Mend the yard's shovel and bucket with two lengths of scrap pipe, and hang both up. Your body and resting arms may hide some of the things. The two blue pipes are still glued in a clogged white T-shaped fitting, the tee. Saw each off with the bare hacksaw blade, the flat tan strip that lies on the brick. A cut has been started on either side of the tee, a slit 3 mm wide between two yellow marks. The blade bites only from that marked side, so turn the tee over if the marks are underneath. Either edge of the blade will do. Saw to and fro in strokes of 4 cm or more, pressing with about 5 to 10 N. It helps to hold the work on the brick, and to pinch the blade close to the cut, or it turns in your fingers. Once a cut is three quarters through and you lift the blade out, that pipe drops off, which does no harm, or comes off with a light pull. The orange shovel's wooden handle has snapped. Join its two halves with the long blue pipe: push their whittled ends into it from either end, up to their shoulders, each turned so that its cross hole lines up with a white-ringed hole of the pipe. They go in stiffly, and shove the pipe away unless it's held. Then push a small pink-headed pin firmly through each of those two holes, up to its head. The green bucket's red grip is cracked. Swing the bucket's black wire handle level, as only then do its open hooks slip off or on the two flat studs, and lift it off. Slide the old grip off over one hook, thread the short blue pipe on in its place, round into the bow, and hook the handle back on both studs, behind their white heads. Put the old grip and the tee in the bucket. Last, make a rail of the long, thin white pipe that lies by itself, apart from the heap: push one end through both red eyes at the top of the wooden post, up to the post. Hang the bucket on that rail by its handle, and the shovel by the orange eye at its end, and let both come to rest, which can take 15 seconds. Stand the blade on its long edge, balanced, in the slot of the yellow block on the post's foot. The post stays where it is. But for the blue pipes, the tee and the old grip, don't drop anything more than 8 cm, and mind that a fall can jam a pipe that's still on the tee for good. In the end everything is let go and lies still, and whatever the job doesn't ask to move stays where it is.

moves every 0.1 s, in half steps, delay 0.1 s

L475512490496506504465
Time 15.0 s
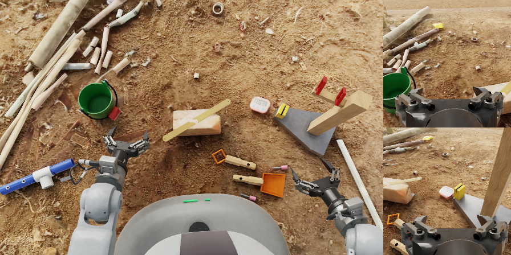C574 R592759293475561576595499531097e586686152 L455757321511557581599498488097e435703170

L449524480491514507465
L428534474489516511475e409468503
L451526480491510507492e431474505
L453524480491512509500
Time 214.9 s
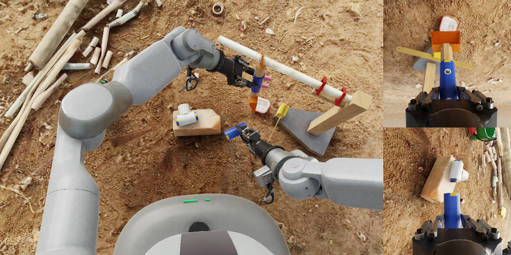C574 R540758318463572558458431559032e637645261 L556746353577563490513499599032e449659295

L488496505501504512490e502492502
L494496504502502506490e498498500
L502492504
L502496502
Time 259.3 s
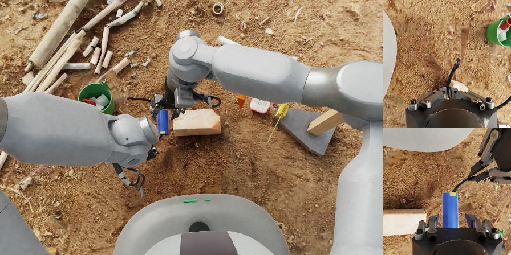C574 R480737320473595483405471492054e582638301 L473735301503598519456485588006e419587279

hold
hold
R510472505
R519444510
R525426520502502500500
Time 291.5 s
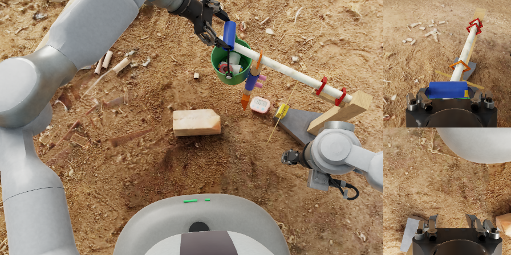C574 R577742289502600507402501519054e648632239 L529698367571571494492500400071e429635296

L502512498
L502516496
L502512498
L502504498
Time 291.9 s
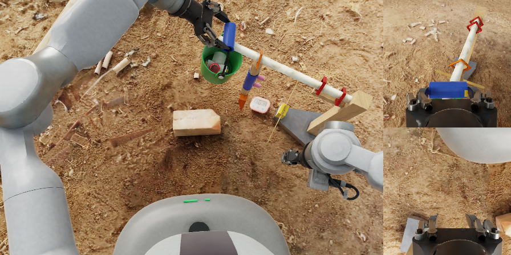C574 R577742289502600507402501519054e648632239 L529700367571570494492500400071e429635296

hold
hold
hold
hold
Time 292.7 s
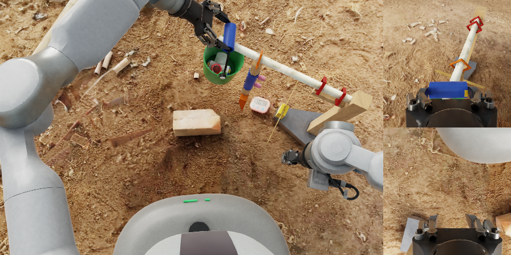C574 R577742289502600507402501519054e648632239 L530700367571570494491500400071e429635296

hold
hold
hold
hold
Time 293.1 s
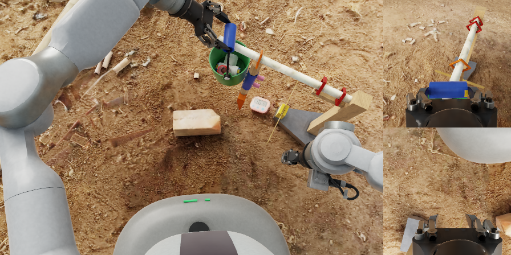C574 R577742289502600507402501519054e648632239 L530700367571570494491500400071e429635296

hold
hold
hold
hold
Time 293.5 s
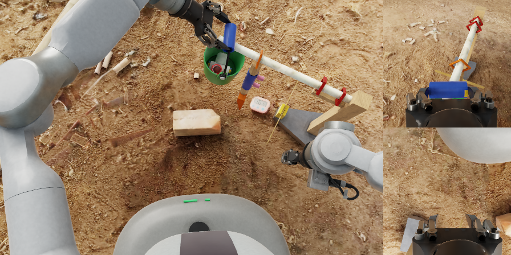C574 R577742289502600507402501519054e648632239 L530700367571570494491500400071e429636296

hold
hold
hold
hold
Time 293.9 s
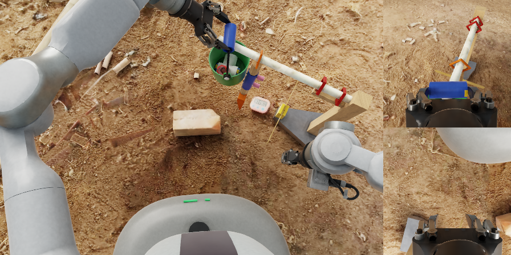C574 R577742289502600507402501519054e648632239 L530700367571570494491500400071e429636296

hold
hold
hold
hold
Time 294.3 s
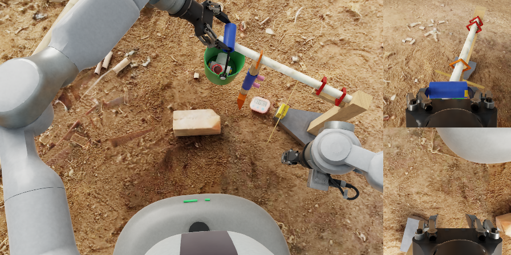C574 R577742289502600507402501519054e648632239 L530700367571570494491500400071e429636296

hold
hold
hold
hold
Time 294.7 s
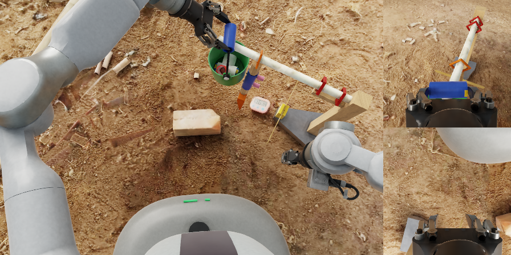C574 R577742289502600507402501519054e648632239 L530700367571570494491500400071e429636296

hold
hold
hold
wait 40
L500500500500500500526
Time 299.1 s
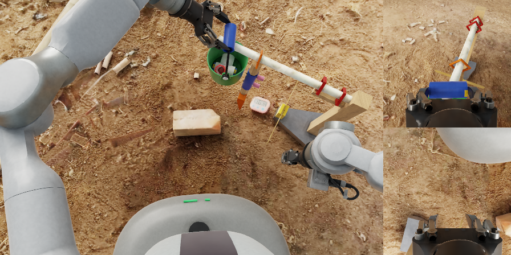C574 R577742289502600507402501519054e648632239 L530700367571570494491500400071e429635296

L500500500500500500526
L500502500500500500523
L496506498498500502507
L496506498
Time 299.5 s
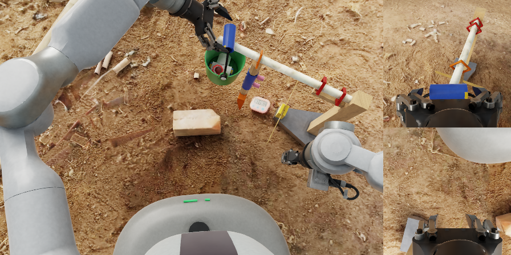C574 R577742289502600507402501519054e648632239 L530699367571570494491500400096e429635296

L498506500
L498506500
L498506500
L480488500
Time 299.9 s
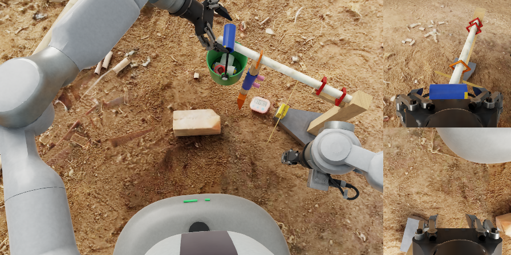C574 R577742289502600507402501519054e648632239 L530699367571570493491500400096e429635295

L462470503
L449458506
L454460502
L449468484
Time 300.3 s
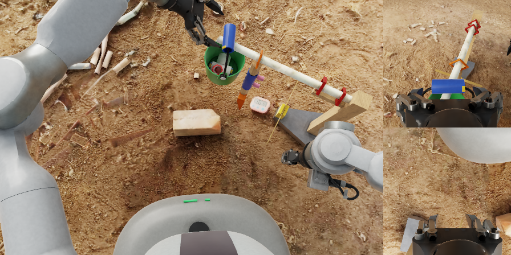C574 R577742289502600507402501519054e648632239 L522692368571570493491500400096e424632294

L442476469
L460490473
L469498463
L465504453
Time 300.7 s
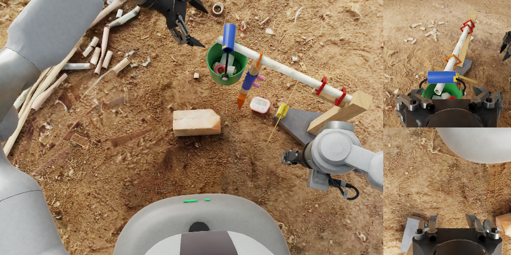C574 R577742289502600507402501519054e648632239 L513688362571570493491499400096e414629289

L455504458
L478504472
L486504475
L482506477
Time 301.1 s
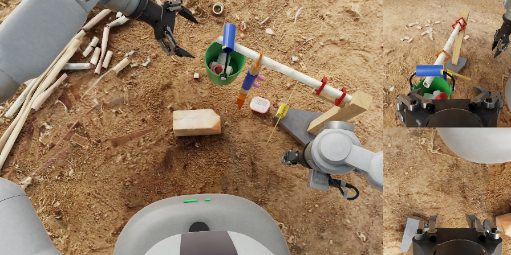C574 R577742289502600507402501519054e648632239 L507688356571570493491500400096e406629284

L476506478
L481506481
L487504485
L489506487e489486491
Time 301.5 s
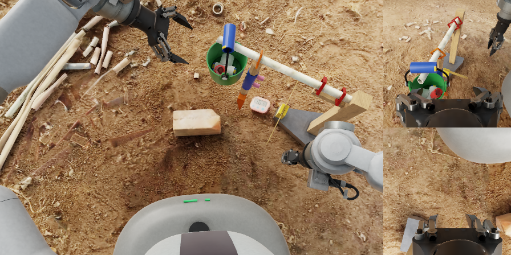C574 R577742289502600507402501519054e648632239 L503688352571570493491499400096e402629281

L489506487e489486491
L485508487
L487506489
L491506491
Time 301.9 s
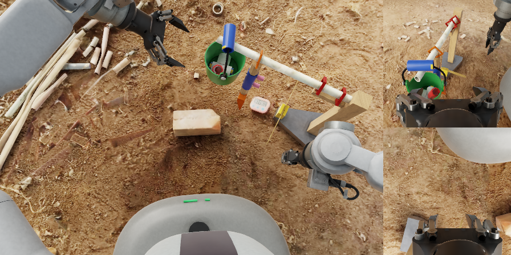C574 R577742289502600507402501519054e648632239 L500688350571570493491499400096e400627279

L496506496
L498506498
L498506500
L498506500
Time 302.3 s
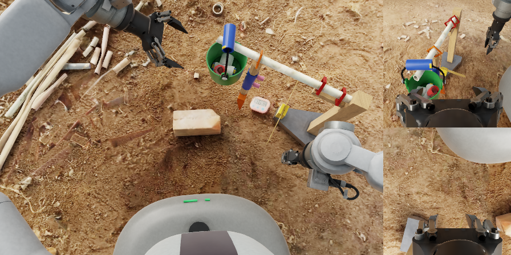C574 R577742289502600507402501519054e648632239 L500688350571570493491499400096e399627279

L498506500
L498506500
L498506500
L500506500
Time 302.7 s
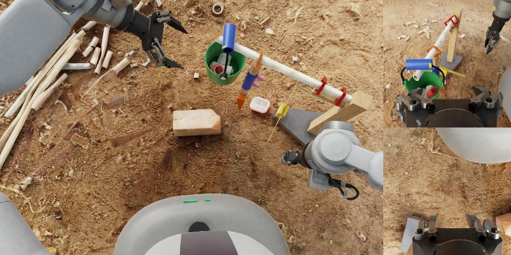C574 R577742289502600507402501519054e648632239 L500688350571570493491499400096e399627279

L500504500
hold
hold
hold
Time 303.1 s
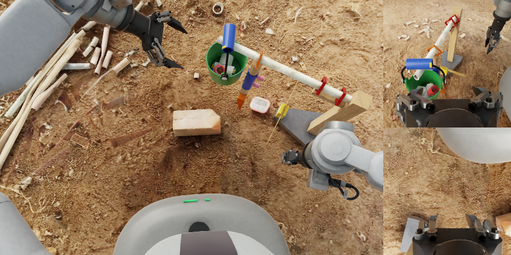C574 R577742289502600507402501519054e648632239 L500688350571570493491499400096e399627279

hold
hold
hold
hold
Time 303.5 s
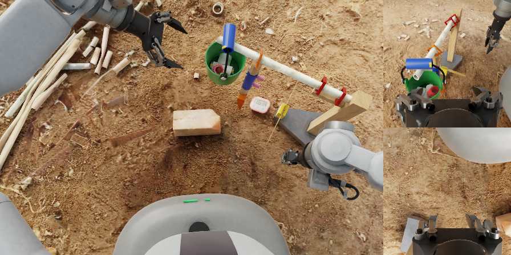C574 R577742289502600507402501519054e648632239 L500688350571570493491499400096e399627279

hold
hold
hold
hold
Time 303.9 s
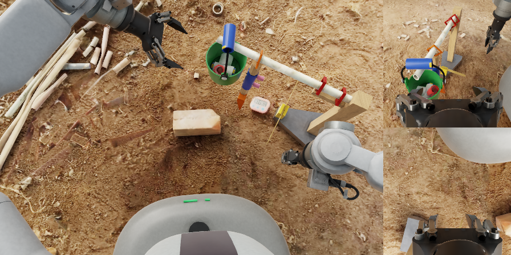C574 R577742289502600507402501519054e648632239 L500688350571570493491499400096e399627279

hold
hold
hold
hold
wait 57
done
